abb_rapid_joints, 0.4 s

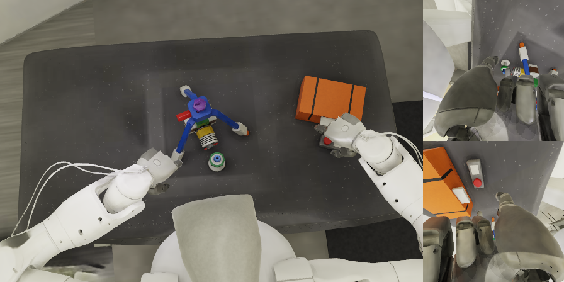R joints 29 -90 45 107 -122 6 17, 395 -352 119, 9 -3 -100, -92 -38 -7, 58, tips -54 -63 199, -51 -130 198, -23 -77 97, -4 -81 91, 15 -88 82. L joints 87 -71 -6 133 -97 30 -17, 324 120 174, -3 -4 -100, 88 -47 -1, 32, tips -45 77 197, -43 117 197, -21 75 100, -1 76 94, 18 83 84. Camera 75 26 1538, 24 -2 -97, -10 -100 0
T_ROB_R: MoveAbsJ [28.5,-90.0,45.1,106.8,-122.3,6.1,17.0], vmax, fine, tool0;
T_ROB_R: g_MoveTo 57.5;
T_ROB_R: Set_thumb [-54.2,-63.5,198.9];
T_ROB_R: Set_index [-51.1,-130.4,197.7];
T_ROB_R: Set_middle [-23.1,-77.5,96.9];
T_ROB_R: Set_ring [-3.6,-80.6,90.8];
T_ROB_R: Set_little [15.4,-87.6,81.9];
T_ROB_L: MoveAbsJ [87.3,-71.4,-6.1,132.6,-96.8,30.3,-16.7], vmax, fine, tool0;
T_ROB_L: g_MoveTo 31.7;
T_ROB_L: Set_thumb [-45.1,77.2,197.4];
T_ROB_L: Set_index [-43.1,117.4,196.8];
T_ROB_L: Set_middle [-20.5,75.3,100.5];
T_ROB_L: Set_ring [-1.0,76.0,94.4];
T_ROB_L: Set_little [18.2,82.8,84.4];

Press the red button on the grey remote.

T_ROB_R: MoveAbsJ [29.7,-93.9,45.9,110.5,-119.0,7.6,16.7], vmax, fine, tool0;
T_ROB_R: g_MoveTo 61.2;
T_ROB_L: g_MoveTo 34.1;
T_ROB_L: Set_index [-43.0,117.0,196.7];
T_ROB_L: Set_middle [-20.6,75.3,100.4];
T_ROB_L: Set_ring [-1.0,76.1,94.3];
